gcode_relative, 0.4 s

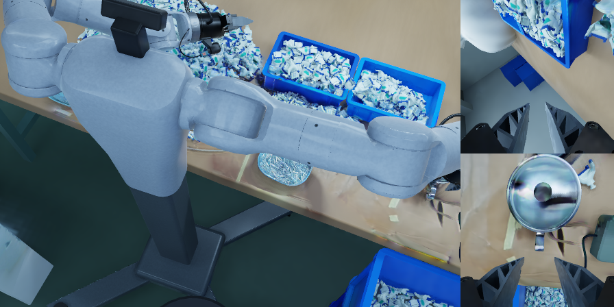R 174 -668 118, -1 0 -100, 4 -100 0, 35. L 459 -84 186, 63 -74 -24, 30 51 -81, 18. Camera -440 -345 1225, 43 15 -89, 33 -95 0

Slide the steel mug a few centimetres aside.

T1 G91 G1 X2.4 Y0.7 Z-34.2 A-0.1 B-0.2 C-2.3 S35.0
T2 G91 G1 X0.0 Y0.0 Z0.0 A0.0 B0.0 C0.0 S19.0
